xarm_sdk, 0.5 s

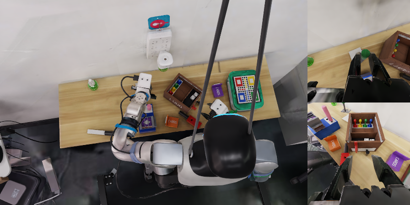R 214 -48 84, 47 64 -60, 79 -61 -2, 43. L 315 203 116, 71 -17 -68, -21 -98 2, 17. Camera -71 178 1220, 27 0 -96, 0 -100 0
right.set_servo_cartesian([214.3, -48.3, 83.7, -178.1, -52.8, 51.1])
right.set_gripper_position(457)
left.set_servo_cartesian([314.8, 203.2, 116.4, 178.6, -46.9, -11.4])
left.set_gripper_position(180)

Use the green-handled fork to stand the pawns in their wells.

right.set_servo_cartesian([214.3, -48.3, 83.7, -177.9, -52.7, 50.9])
right.set_gripper_position(466)
left.set_servo_cartesian([327.4, 219.8, 70.9, 179.6, -47.8, -12.8])
left.set_gripper_position(0)
